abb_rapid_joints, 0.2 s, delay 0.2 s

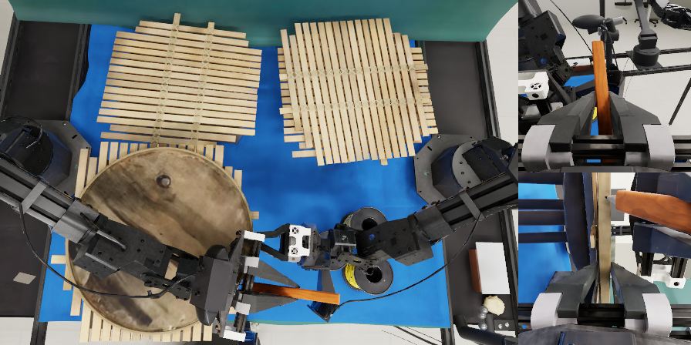R joints 32 16 34 42 -57 -115, -161 16 200, 5 100 -1, 1 1 100, 10. L joints -32 13 20 137 32 -144, -239 -50 248, -18 -97 -13, -98 19 0, 12. Camera -184 28 791, 23 -5 -97, 2 -100 5
T_ROB_R: MoveAbsJ [31.9,15.7,34.5,41.9,-57.3,-114.6], vmax, fine, tool0;
T_ROB_R: g_MoveTo 9.5;
T_ROB_L: MoveAbsJ [-32.0,13.0,19.5,136.6,31.7,-144.4], vmax, fine, tool0;
T_ROB_L: g_MoveTo 12.4;

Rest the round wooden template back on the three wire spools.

T_ROB_R: MoveAbsJ [32.0,15.6,34.6,42.1,-57.4,-114.7], vmax, fine, tool0;
T_ROB_R: g_MoveTo 0.0;
T_ROB_L: MoveAbsJ [-32.2,11.4,17.4,131.5,29.6,-138.3], vmax, fine, tool0;
T_ROB_L: g_MoveTo 0.0;
